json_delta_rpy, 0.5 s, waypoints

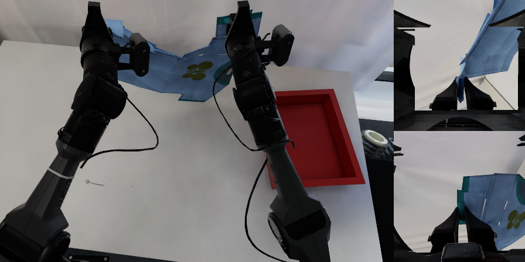R 562 -45 467, 97 18 -16, -15 -7 -99, 12. L 492 246 478, 90 33 -27, -33 15 -93, 12. Camera 76 -12 893, 43 5 -90, 11 -99 0

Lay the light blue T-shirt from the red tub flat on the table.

{"right": {"position": {"x": 13.7, "y": 3.6, "z": 8.0}, "rotation": {"roll": -0.4, "pitch": -5.0, "yaw": 1.1}, "grip": 0.00}, "left": {"position": {"x": 11.7, "y": 3.3, "z": -12.0}, "rotation": {"roll": -0.9, "pitch": 0.5, "yaw": 0.7}, "grip": 0.00}}
